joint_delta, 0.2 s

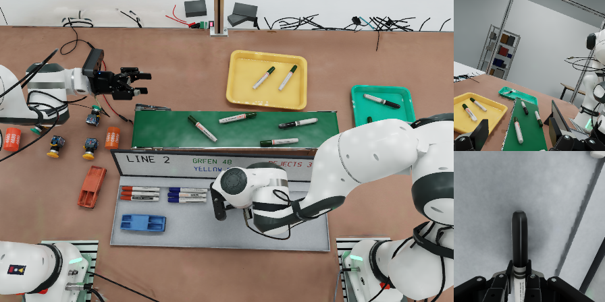R joints 24 25 41 -132 -34 137 -9, 194 -98 32, 1 -16 -99, 98 19 -2, 18. L joints -5 26 3 -119 -92 90 125, 547 228 257, -1 -100 0, -94 1 35, 76. Camera 7 3 1092, 34 -3 -94, -1 -100 3

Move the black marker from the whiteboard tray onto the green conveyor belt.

R385300615475710420347483 L500500500500500500500501
